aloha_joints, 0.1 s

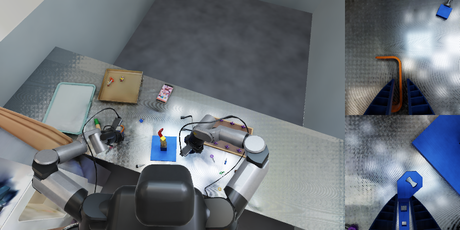R joints -85 -61 93 -98 77 -61 5, 333 -157 58, -18 17 -97, 70 71 0, 18. L joints -67 78 -92 -101 54 28 46, 453 284 22, 47 -17 -86, -35 -94 0, 20. Camera 30 -36 1193, 43 -1 -90, 1 -100 2
[-1.162, 1.353, -1.609, -1.766, 0.944, 0.485, 0.806, 0.19, -1.491, -1.072, 1.614, -1.711, 1.345, -1.068, 0.082, 0.17]

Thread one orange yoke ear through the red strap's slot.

[-1.159, 1.336, -1.612, -1.744, 0.943, 0.480, 0.809, 0.19, -1.491, -1.072, 1.614, -1.711, 1.345, -1.068, 0.082, 0.00]
